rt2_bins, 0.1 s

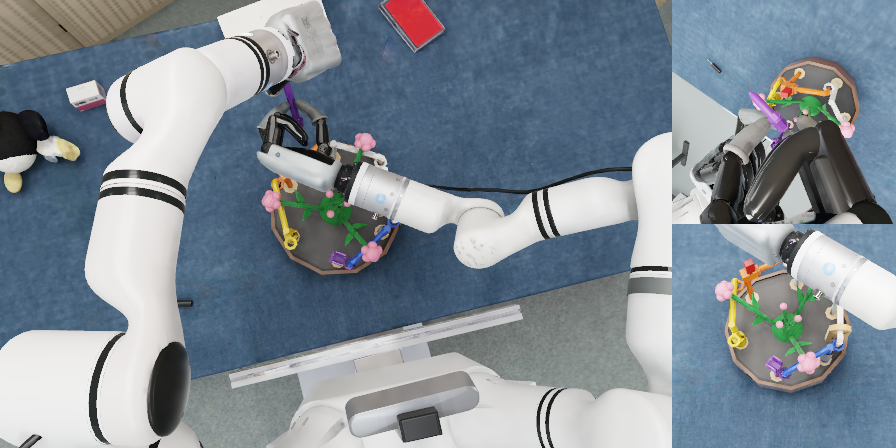R 469 45 335, 89 -16 -42, 13 99 -11, 8, tips -19 105 109, -36 114 135, -30 83 79, -44 83 63, -60 81 54. L 492 46 357, -26 26 -93, 44 -82 -36, 25, tips 17 97 121, 42 120 139, 32 81 77, 43 81 61, 56 86 48. Camera 225 42 1008, 10 -2 -99, -24 -97 0

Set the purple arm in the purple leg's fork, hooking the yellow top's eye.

0 128 128 128 128 128 128 255 128 128 128 128 128 128 128 128 128 128 128 128 128 128 128 128 128 128 128 128 128 255 128 128 128 128 128 128 128 128 128 128 128 128 128 128 128
